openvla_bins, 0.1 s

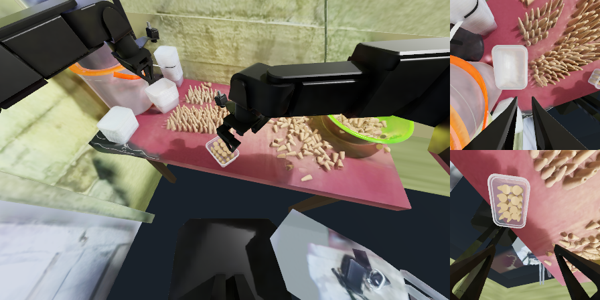R 54 -32 421, 2 58 81, 72 -57 40, 99. L -256 -240 481, 10 38 92, 81 51 -30, 23. Base. Camera 465, 0 -51 -86

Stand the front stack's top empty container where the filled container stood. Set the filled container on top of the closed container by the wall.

116 129 129 126 130 126 253 125 127 129 132 129 126 62 128 128 128
